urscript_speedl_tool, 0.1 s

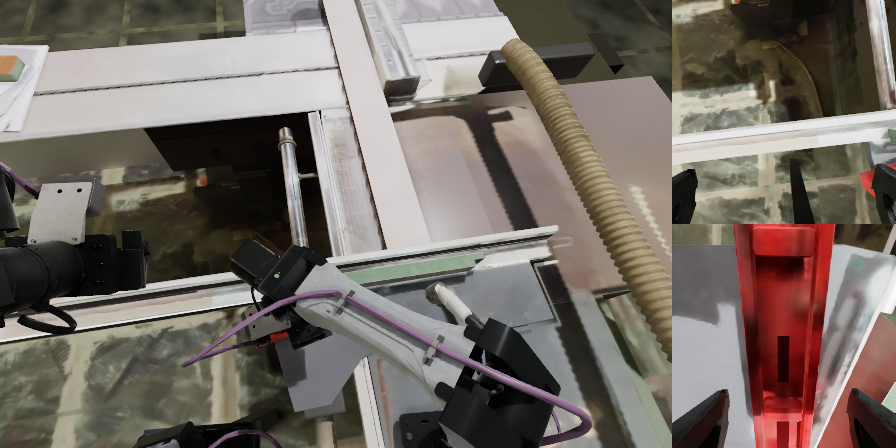R -37 646 115, 0 100 1, -37 -1 93, 61. L -283 433 153, -5 88 47, 100 1 8, 89. Camera 708, 3 90 42, 100 -3 0

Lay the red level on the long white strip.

speedl(in_tool([0.004, -0.001, 0.028, 0.00, 0.00, 0.00]), a=5) # right
rq_move(84) # right
speedl(in_tool([0.000, 0.000, 0.000, 0.00, 0.00, 0.00]), a=5) # left
rq_move(1) # left
